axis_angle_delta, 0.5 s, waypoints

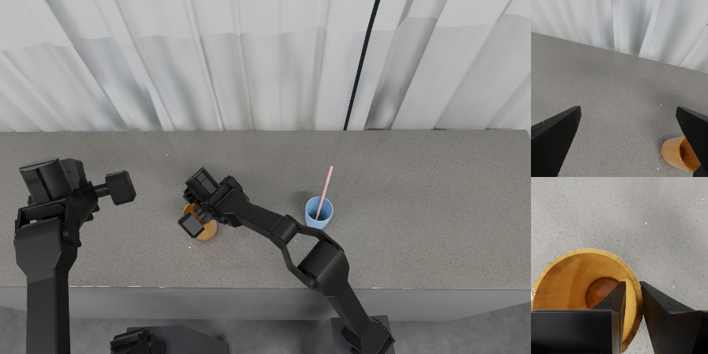R 378 135 119, 40 41 -82, 71 -70 0, 10. L 329 331 357, 73 17 -67, 24 -97 1, 86. Camera -22 -39 999, 48 0 -88, -4 -100 -2

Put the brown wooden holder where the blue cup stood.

right position: 0.0 -0.1 -0.1; rotation: -0.21 0.20 0.96 0.1; gripper: 3.6
left position: 0.0 0.0 0.0; rotation: -0.17 0.85 0.50 0.1; gripper: 8.6
